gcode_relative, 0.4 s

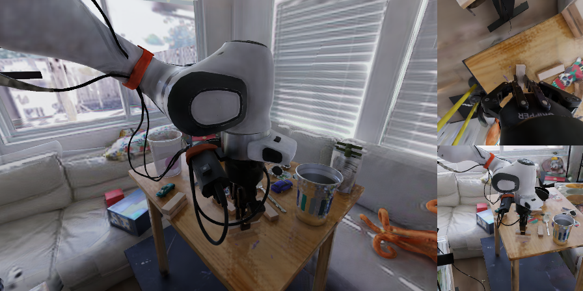R 473 -171 36, 1 1 -100, 46 89 2, 23. Camera 203 -382 355, 64 67 -38, 71 -70 -3

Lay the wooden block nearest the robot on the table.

G91 G1 X-0.2 Y-0.6 Z-9.8 A-0.1 B-0.3 C0.0 S0.0
